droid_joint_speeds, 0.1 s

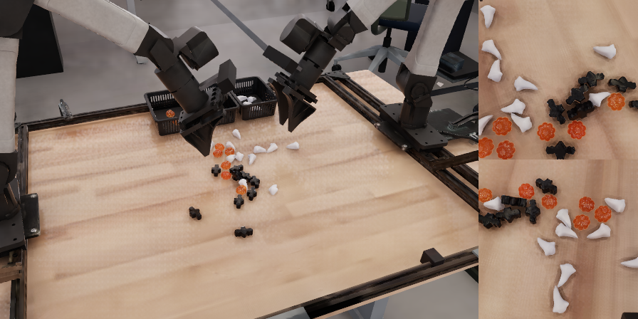R joints -15 82 38 -10 -17 -22, 76 -161 65, -8 62 -78, 99 12 -1, 34. L joints 5 107 70 -24 17 28, 44 52 73, -20 -50 -84, -93 37 0, 46. Camera -727 264 595, 77 -29 -57, -35 -94 0

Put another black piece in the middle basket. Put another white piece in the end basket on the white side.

[0.06, 0.45, -0.16, 0.56, 0.00, 0.00, 0.52, -0.06, 0.28, -0.16, 0.36, -0.05, -0.02, 0.36]
